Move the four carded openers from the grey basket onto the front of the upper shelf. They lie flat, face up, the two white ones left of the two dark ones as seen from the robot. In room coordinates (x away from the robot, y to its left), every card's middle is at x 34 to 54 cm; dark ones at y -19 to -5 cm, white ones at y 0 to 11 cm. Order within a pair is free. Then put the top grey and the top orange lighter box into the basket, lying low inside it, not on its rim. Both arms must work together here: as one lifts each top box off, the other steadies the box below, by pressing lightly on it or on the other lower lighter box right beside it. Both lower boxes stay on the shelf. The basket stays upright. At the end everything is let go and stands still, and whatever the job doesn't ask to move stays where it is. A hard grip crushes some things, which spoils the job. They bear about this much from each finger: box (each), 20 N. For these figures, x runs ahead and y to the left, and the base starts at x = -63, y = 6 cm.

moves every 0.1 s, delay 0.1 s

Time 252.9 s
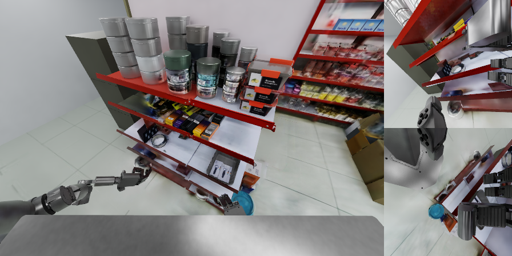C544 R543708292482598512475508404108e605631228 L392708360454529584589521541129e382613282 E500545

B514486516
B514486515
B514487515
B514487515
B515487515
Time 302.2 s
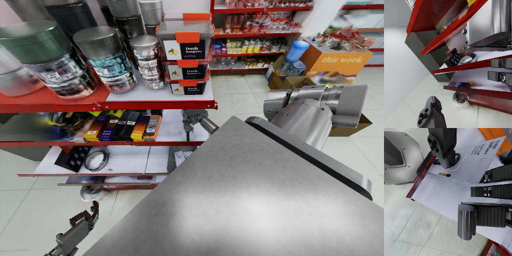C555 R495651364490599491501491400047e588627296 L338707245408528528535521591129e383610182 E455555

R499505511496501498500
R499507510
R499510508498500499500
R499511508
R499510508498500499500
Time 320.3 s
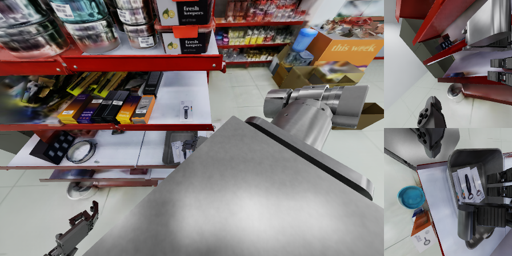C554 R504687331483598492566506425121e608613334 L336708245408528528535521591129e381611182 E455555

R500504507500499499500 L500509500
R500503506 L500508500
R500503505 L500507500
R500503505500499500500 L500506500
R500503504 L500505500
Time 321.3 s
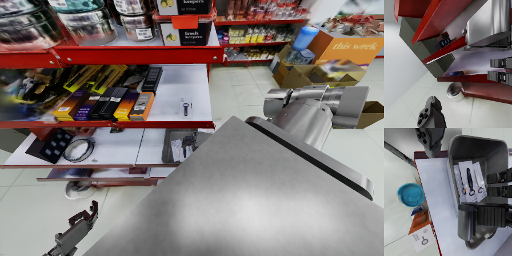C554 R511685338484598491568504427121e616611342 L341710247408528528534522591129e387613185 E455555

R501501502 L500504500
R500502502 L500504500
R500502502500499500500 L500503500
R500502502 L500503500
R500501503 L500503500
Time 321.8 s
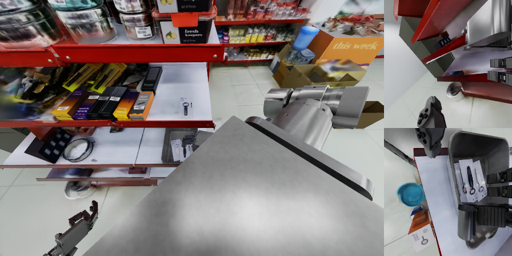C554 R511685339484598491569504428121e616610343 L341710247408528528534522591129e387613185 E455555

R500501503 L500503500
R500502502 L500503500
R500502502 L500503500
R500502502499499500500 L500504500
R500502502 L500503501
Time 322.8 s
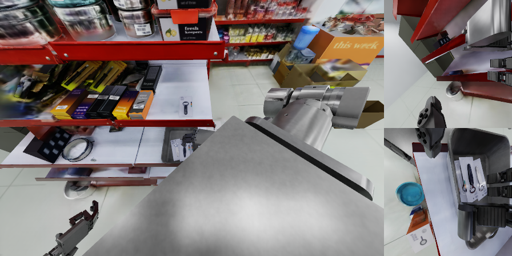C554 R502681337484598490570504429121e607605343 L334707243408528528534522591129e379610181 E455555

R500501506500499498500
R500501512500498495500
R500501514499498495500
R500502514499498495500
R500502514499498495500
R500501511499498496500
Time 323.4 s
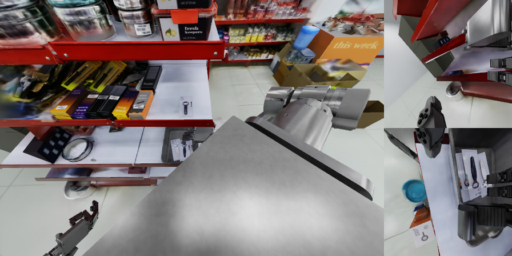C554 R502682343493599488573497431121e606601348 L334707243408528528534522591129e379610181 E455555

R500501512500498496500
R500502514499498496500
R500502514499498495500
R500502514500498495500
R500501514499498495500
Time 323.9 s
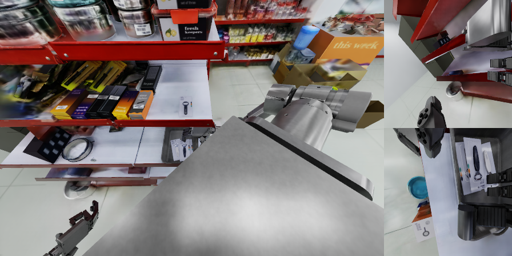C554 R502682351502599487574490434121e603597354 L334707243408528528534522591129e379610181 E455555

R500501512500498496500
R500503511
R500506512500499499500
R500506513
R499505513502498499500
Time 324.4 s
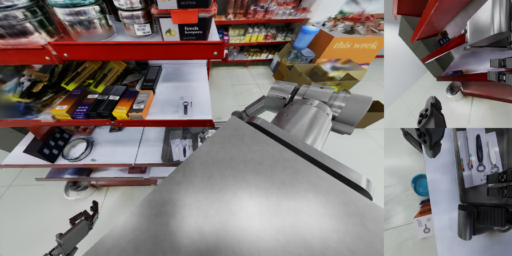C554 R502684357507599486575485436121e600593358 L334707243408528528534522591129e379610181 E455555

R500506513
R499505513
R500505510501499499500
R499506505501499498500
R499509502502499496500
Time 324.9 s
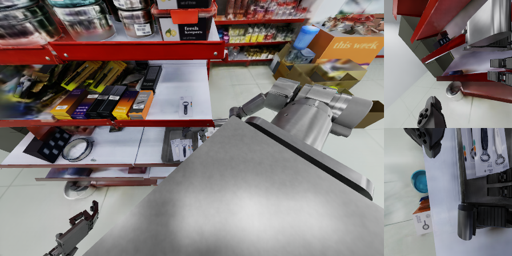C554 R502686363509599488576485437121e597593360 L334707243408528528534522591129e379610180 E455555

R499508500e501508494
R499506498e502509493
R501504494
R500501492
R500501491
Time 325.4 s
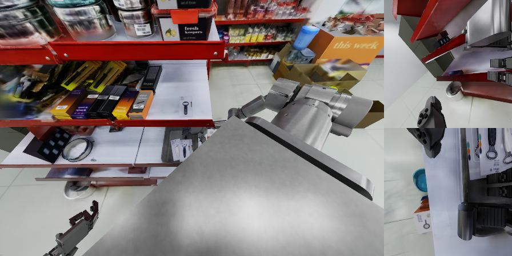C554 R502690362513599490577484438121e597596358 L334707243408528528534522591129e379610180 E455555

R500501492
R500501491
R500500491
R500500494
R500500497
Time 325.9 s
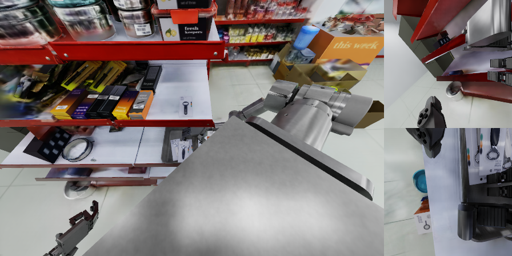C554 R502689359512599491576484437121e599597356 L334707243408528528534522591129e379610181 E455555

R500498499
R500496499
R500496499
R500496499
R500495499
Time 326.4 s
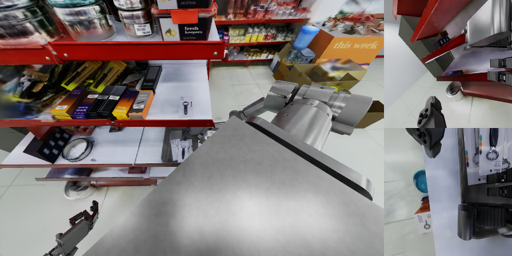C554 R502687358512599491576485437121e600596356 L334707243408528528534522591129e379610181 E455555

R500493499
R500491499497502499500
R500490498495503498500
R500491498494501499500
R500492499493500500500
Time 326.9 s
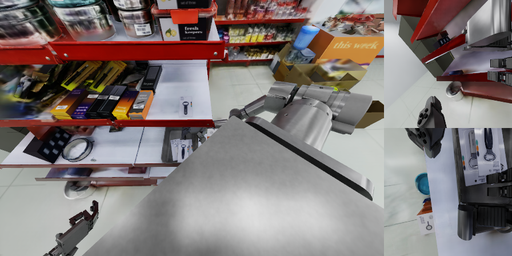C554 R502683358513598486575481436121e602594357 L334707243408528528534522591129e379610181 E455555

R500492501492500500500
R500492500491500500500
R500495500496500500500
hold
hold
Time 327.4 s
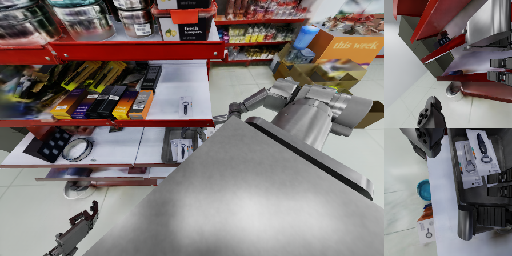C554 R501679358513596475575474439122e600588362 L334707243408528528534521591129e379610181 E455555

hold
hold
R498498499495501500495
R496496498491502500495
R494495499491502500492
R492495499491502500492
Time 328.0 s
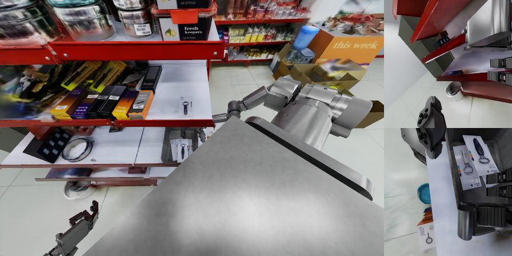C554 R500678358512594467573469439114e598587364 L334707243408528528534521591129e379610181 E455555

R491496499492502501492
R490498499492502502492
R490499498492503502492e496507498
R491499498492503501492e498508496
R493500497492503501492
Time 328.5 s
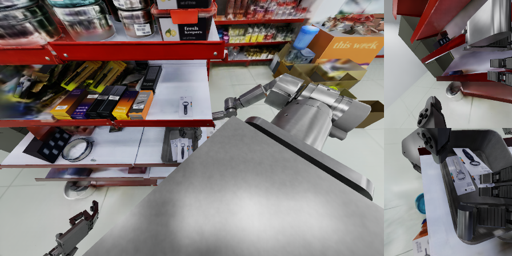C554 R495676358508587452571461441086e595587365 L334707243408528528534521591129e379610181 E455555

R493499497493503502492
R492499496493504504492
R493501496493505505492
R493502494494506505492
R492501495495507505492
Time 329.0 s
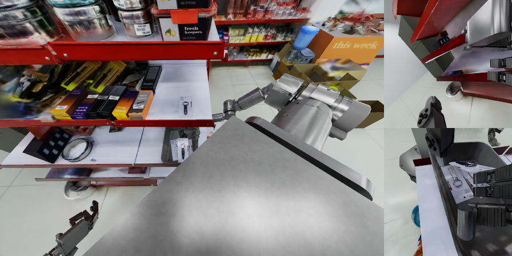C554 R492676355499580440569457442059e594591363 L334707243408528528534521591129e379610180 E455555

R493502494494509506492
R493503494494511508495
R493503491494514507492e513528469
R494502487495515505495e516529462
R497501489495510503500
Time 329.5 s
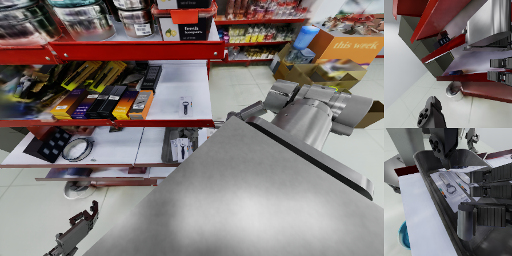C554 R488677351477572435561459432037e598603351 L334707243408528528534521591129e379610180 E455555

R500499490496511503500
R500496489498516503500
R500496485499517501500
R500495486502516498500
R500496490501511499500
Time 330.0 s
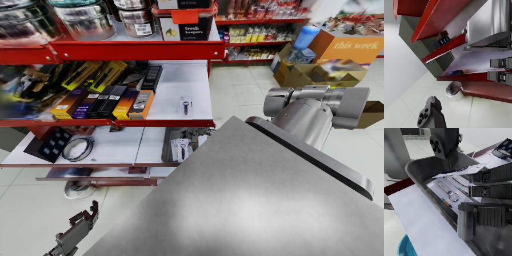C554 R488676345459571443543460419036e604614329 L334707243408528528534521591129e379610181 E455555

R500498489504509498500
R500498488510509494500
R499498490506506497500
R500499492504505499500
R501500492507505497500
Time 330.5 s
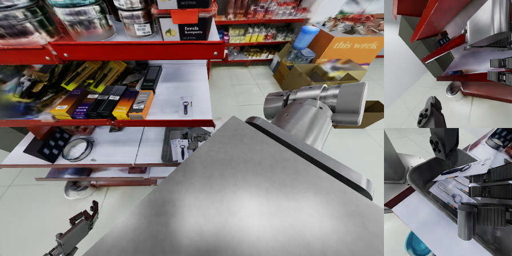C554 R488675340456579459528468409036e604620307 L334707243408528528534521591129e379610181 E455555

R500500491507506497500
R499499490507506498500
R500499488507505497500
R500499487507505496500
R500500488506506496500
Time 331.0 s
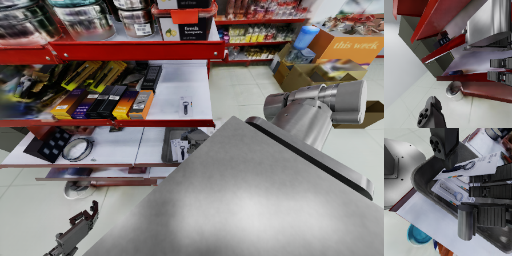C554 R488674335458587475517480403036e599622294 L334707243408528528534521591129e379610181 E455555

R500500491504505497500
R500500492504504498500
R500500491506503497500
R500500493505503498500
R500500494504503498500
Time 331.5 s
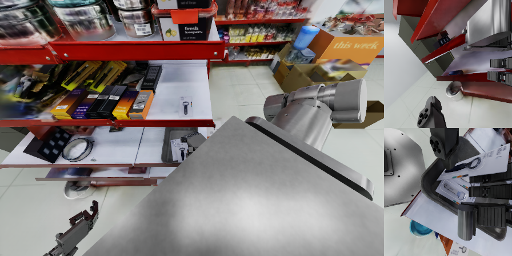C554 R488674330462592487508489401036e594623284 L334707243408528528534521591129e379610181 E455555

R500500493504503498500
R500500493504503498500
R500500495503502498500
R499500496502501498500
R500500496503501497500
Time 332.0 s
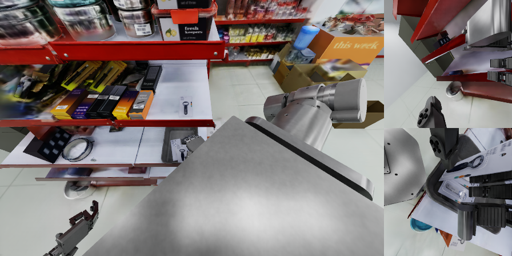C554 R488674327465594495503496400036e590623279 L334707243408528528534521591129e379610181 E455555

R500500495503502497500
R500500496503502497500
R500499497502501497500
R499500497502501497500
R499500497
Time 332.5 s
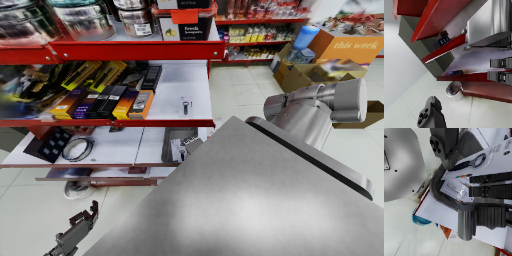C554 R489674324471596501500501400036e588622276 L334707243408528528534521591129e379610181 E455555

R500500497501501498500
R501500498
R500500498501501499500
R500500498502501498500
R499500497502500498500
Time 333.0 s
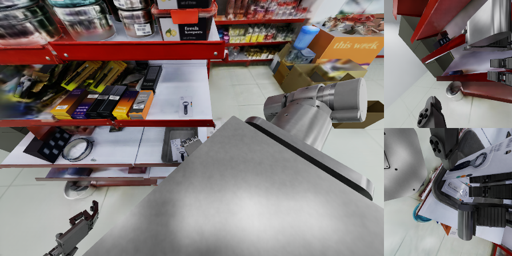C554 R488674323474597504499503400036e586622274 L334707243408528528534521591129e379610181 E455555

R499500498502500498500
R500500498502501498500
R500500498
R500500498501501498500
R500500498502501497500
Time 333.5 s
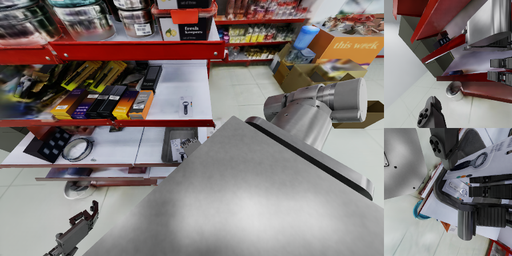C554 R488674322478597507498507400036e584622272 L334707243408528528534521591129e379610181 E455555

R500500497
hold
hold
hold
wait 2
R500500500500500500462
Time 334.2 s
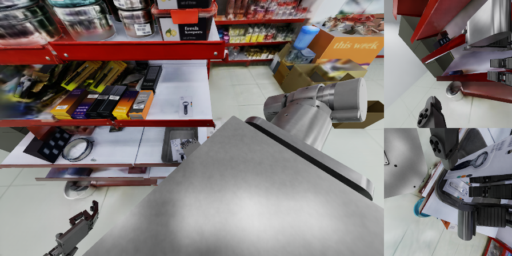C554 R488674321480598509497508400036e583621271 L334707243408528528534521591129e379610181 E455555

R500499500500500500463
R500498500
R499498500
R500494498 L500494500
R501491495 L500488500
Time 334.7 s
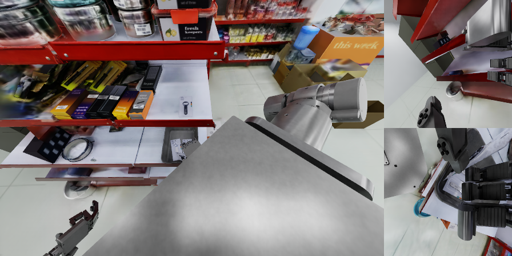C554 R488673321480598509497508400000e583621270 L334707243408528528534521591129e379609181 E455555

R501488495 L500485500
R501488495 L500485500
R501488494 L500485500
R501489495 L500485500
R502490495 L500486500
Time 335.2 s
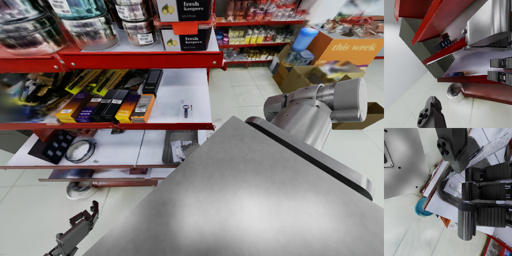C555 R492677318480598509497508400000e585623270 L337709245408528529535522591129e381612182 E455555

R502490495 L500485500
R502490495 L500485500
R502490494 L500485500
R501490495 L500485500
R501490495e497489506 L500485500
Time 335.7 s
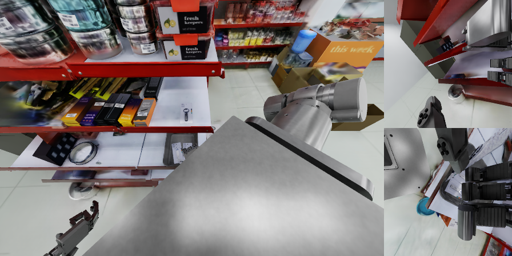C554 R495677320480598509497508400000e586621274 L338707248408528529535522591129e383609186 E455555

R501490495e498489506 L500485500
R502490495 L500485500
R502490495 L500485500
R502490494 L500485500
R501490494 L500485500
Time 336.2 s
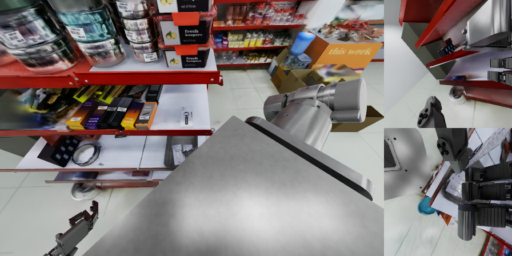C555 R492686312480598509498508400000e582627272 L335712242408528527534521592129e381615180 E455555

R501491495 L500485500
R502488498 L500486500
R502485500 L500487500
R502485500 L500488500
R502485500 L500488500
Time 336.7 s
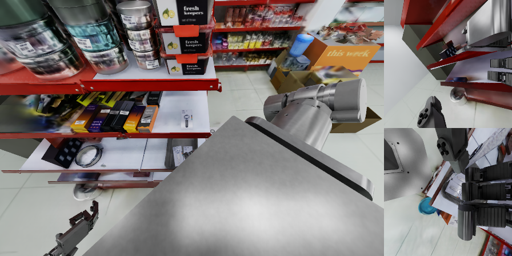C554 R494680313480598509497508400000e582621273 L336706246408528528535521591129e381608184 E455555

R502485500 L500487500
R502485500 L500487500
R502485500e503489504 L500488500
R501490500e502495504 L500491501
R502490500 L500491500
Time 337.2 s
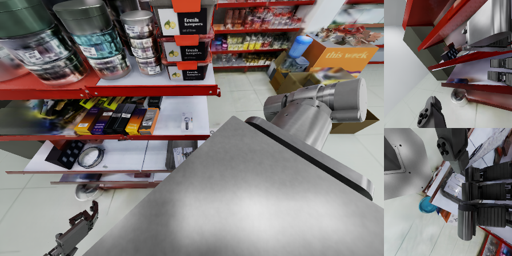C555 R494681308480598508499508400000e584622270 L336707239408528527533521592129e382609177 E455555

R502487500 L500489500
R502484500 L500487500
R502485500 L500488500
R502485500 L500488500
R503485500 L500487500
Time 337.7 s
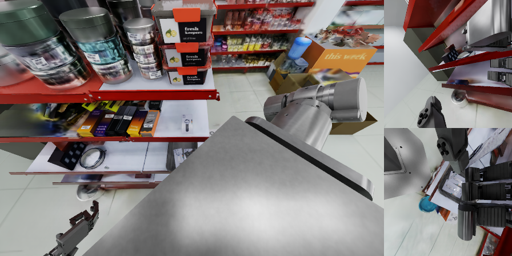C555 R499683313480598509497508400000e589625274 L340711245408528528534521591129e385613183 E455555

R503485500 L500487500
R501490500 L500492500
R501490500 L500492500
R502487500 L500489500
R502485499 L500487500
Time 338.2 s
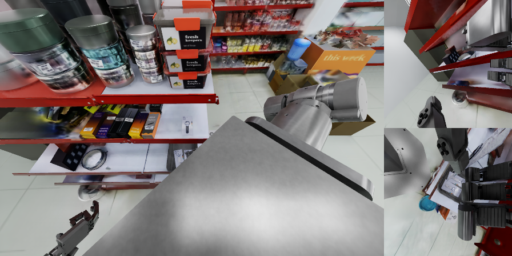C554 R498678315480598509497508400000e588621275 L337707247408528528535521591129e382609185 E455555

R502485499 L500487500
R502485500 L500487500
R502485500 L500488500
R502485500 L500488500
R502490500 L500491500
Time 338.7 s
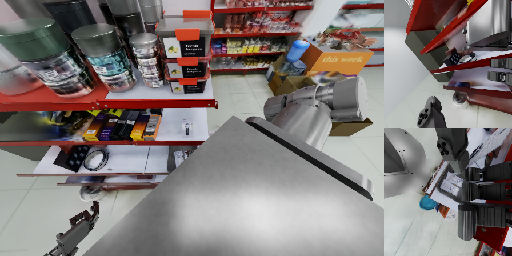C554 R499682312480598509497508400000e589627272 L337713245408528528535521591129e382616182 E455555

R501496500 L500496500
hold
hold
hold
hold
